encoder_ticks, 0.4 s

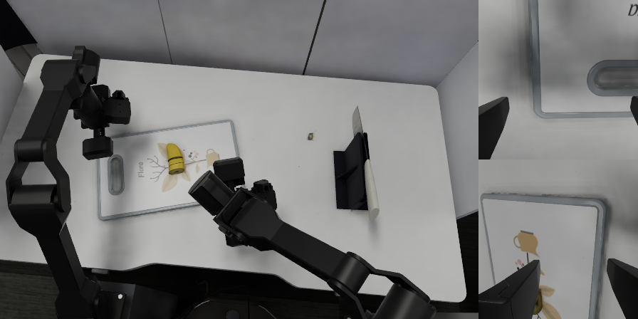R joints 57 103 68 -28 22 125, 283 18 94, 54 13 -83, -80 -23 -55, 47. L joints 7 124 109 -77 1 81, 409 344 75, -4 -2 -100, -96 -27 4, 86. Camera 36 -12 896, 38 2 -92, 9 -100 1
2693,3225,2818,1729,2297,3475,47,2130,3463,3285,1177,2057,2974,86

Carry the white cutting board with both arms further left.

done
